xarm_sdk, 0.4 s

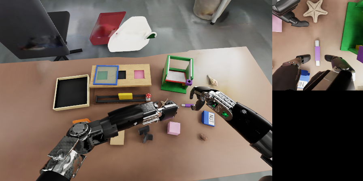R 359 -318 54, 4 18 -98, 98 -19 0, 33, tips 15 22 149, 1 75 146, -6 34 79, -21 38 75, -39 42 75. L 364 -196 31, 68 -38 -63, -46 -89 3, 75, tips -45 -4 141, -35 91 137, -20 31 71, -5 35 68, 12 40 69. Camera 134 -23 667, 46 -6 -89, -12 -99 0
right.set_servo_cartesian([359.3, -317.8, 54.0, 179.8, -10.8, 78.8])
right.set_gripper_position(288)
right.move_thumb(14.7, 22.5, 148.7)
right.move_index(1.2, 75.5, 145.8)
right.move_middle(-6.2, 33.8, 78.6)
right.move_ring(-21.4, 38.1, 74.9)
right.move_little(-38.7, 42.2, 75.1)
left.set_servo_cartesian([364.2, -195.7, 30.6, 177.5, -51.0, -25.8])
left.set_gripper_position(654)
left.move_thumb(-45.5, -4.0, 141.3)
left.move_index(-34.9, 91.3, 136.6)
left.move_middle(-20.2, 31.1, 71.3)
left.move_ring(-4.8, 34.9, 68.0)
left.move_little(12.2, 39.6, 69.2)

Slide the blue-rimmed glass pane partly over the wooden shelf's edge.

right.set_servo_cartesian([359.1, -317.8, 53.8, 179.8, -10.7, 78.8])
right.set_gripper_position(340)
right.move_thumb(14.7, 23.2, 148.5)
right.move_index(1.2, 75.2, 145.7)
left.set_servo_cartesian([353.9, -189.5, 45.2, 177.0, -50.8, -25.5])
left.set_gripper_position(707)
left.move_thumb(-45.5, -3.6, 141.3)
left.move_index(-34.9, 90.9, 136.7)
